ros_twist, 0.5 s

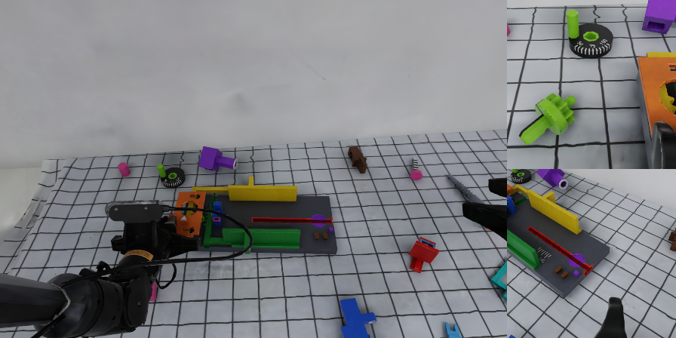R 282 -264 236, 69 50 -52, 59 -81 0, 59. L 359 214 85, 87 -4 -49, -3 -100 1, 10. Camera 24 39 577, 69 2 -72, -1 -100 -4

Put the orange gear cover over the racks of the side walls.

right_twist: {linear: {x: 0.000, y: 0.000, z: 0.000}, angular: {x: 0.00, y: 0.00, z: 0.00}}
right_gripper: {position: 0.060}
left_twist: {linear: {x: 0.001, y: 0.000, z: -0.001}, angular: {x: 0.00, y: 0.00, z: 0.00}}
left_gripper: {position: 0.000}
